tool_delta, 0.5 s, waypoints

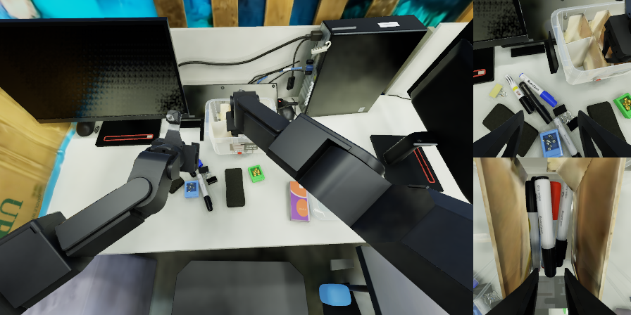R 22 572 424, 0 99 13, 100 -1 5, 29. L -136 482 309, 10 70 71, 99 1 -15, 59. Base. Camera 653, 0 86 50, 100 0 0

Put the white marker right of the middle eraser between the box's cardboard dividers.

R508496487500505501499 L500500500500500500501 B500500500
